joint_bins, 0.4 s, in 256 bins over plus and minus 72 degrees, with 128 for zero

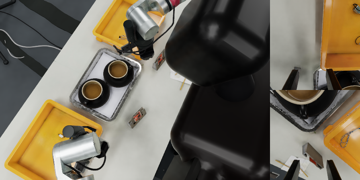R joints -66 -65 61 -109 -70 83 -71, 306 -228 136, -8 -8 -99, 67 -74 0, 48. L joints -38 62 -28 -115 63 86 -47, 299 231 134, 0 -14 -99, 100 -1 0, 48. Camera 143 203 959, 14 -28 -95, -89 -45 0

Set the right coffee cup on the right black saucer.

done
